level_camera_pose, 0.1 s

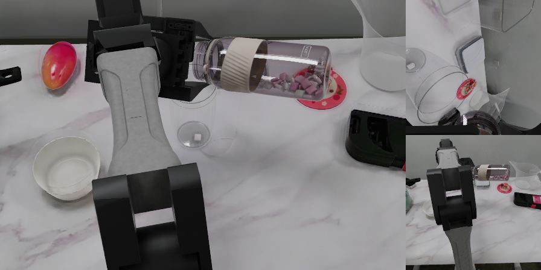R 6 604 575, 38 67 64, 11 -71 69, 66. Camera 813, 0 81 58, 100 0 0
R501651394538567564511429569066

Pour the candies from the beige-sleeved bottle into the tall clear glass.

R502652393545566560505431572025
